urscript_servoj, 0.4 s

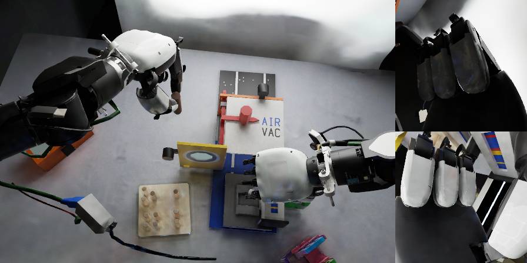R joints -30 -68 77 -100 59 -10, 359 -93 61, -44 -5 -90, 11 -99 0, 37, tips 46 102 69, 49 39 74, 28 75 5, 41 72 -10, 52 72 -28. L joints 8 -47 47 -116 -29 159, 452 125 202, -2 -76 -65, 100 -3 1, 14, tips 36 -91 71, 37 -50 73, 22 -73 10, 36 -72 -4, 50 -71 -18. Camera 163 20 731, 40 9 -91, 21 -98 0
servoj([-0.5294, -1.1930, 1.3419, -1.7387, 1.0352, -0.1755]) # right
rq_move(155) # right
set_thumb([0.046, 0.102, 0.069]) # right
set_index([0.049, 0.039, 0.074]) # right
set_middle([0.028, 0.075, 0.005]) # right
set_ring([0.041, 0.072, -0.010]) # right
set_little([0.052, 0.072, -0.028]) # right
servoj([0.1477, -0.8286, 0.8180, -2.0315, -0.5009, 2.7729]) # left
rq_move(217) # left
set_thumb([0.036, -0.091, 0.071]) # left
set_index([0.037, -0.050, 0.073]) # left
set_middle([0.022, -0.073, 0.010]) # left
set_ring([0.036, -0.072, -0.004]) # left
set_little([0.050, -0.071, -0.018]) # left

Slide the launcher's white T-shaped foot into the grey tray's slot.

servoj([-0.5152, -1.2136, 1.3330, -1.7506, 1.0137, -0.1615]) # right
rq_move(255) # right
rq_move(255) # left
